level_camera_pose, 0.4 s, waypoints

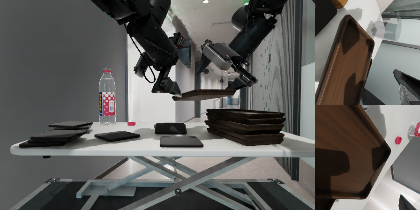R 147 -39 553, -55 73 41, -57 -69 45, 88. L 69 -48 524, 53 53 66, 32 -85 42, 88. Camera 107, 0 4 100, 100 0 0
R537490388445573541443431545088 L517488381553553566532415542088

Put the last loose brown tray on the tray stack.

R556489386442572538445431546088 L544485379569543559531410529088
